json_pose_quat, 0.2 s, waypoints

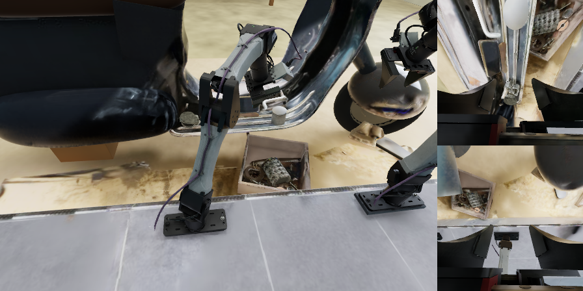R 275 -382 238, 45 0 -89, -2 -100 0, 87. L 373 84 159, 24 -30 -92, -97 -3 -24, 86. Camera -323 303 593, 71 -9 -70, -12 -99 0
{"right": {"position": [0.275, -0.382, 0.238], "rotation": [0.000, 0.973, -0.008, 0.230], "gripper": 0.087}, "left": {"position": [0.373, 0.084, 0.159], "rotation": [0.021, 0.692, -0.694, 0.195], "gripper": 0.086}}

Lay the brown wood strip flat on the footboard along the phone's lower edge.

{"done": true}
